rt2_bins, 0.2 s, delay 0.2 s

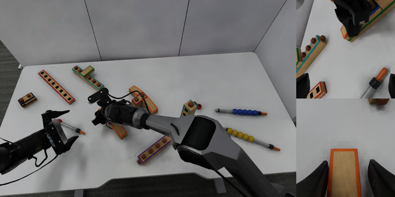R 380 171 33, 51 38 -77, 61 -79 1, 45. L 298 282 87, 68 -44 -59, -71 -20 -67, 92. Camera -3 8 704, 54 -2 -84, -5 -100 -1

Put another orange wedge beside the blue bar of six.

0 127 127 129 128 128 128 137 156 155 135 117 134 174 16
